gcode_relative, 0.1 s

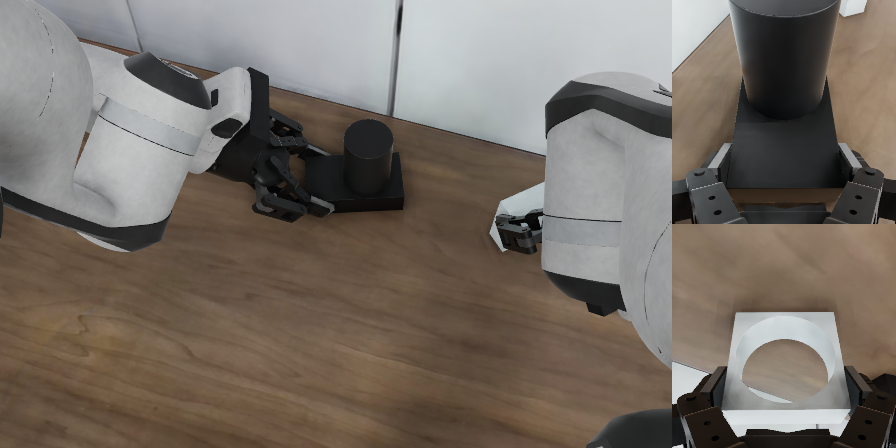R 642 -123 56, 45 46 -77, -70 71 1, 69. L 628 127 20, 28 -72 -64, -93 -36 0, 63. Camera 110 -61 833, 49 16 -86, 31 -95 0

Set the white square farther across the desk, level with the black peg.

T1 G91 G1 X0.0 Y0.0 Z0.0 A0.0 B0.0 C0.0 S34.8
T2 G91 G1 X0.0 Y0.0 Z0.0 A0.0 B0.0 C0.0 S29.1
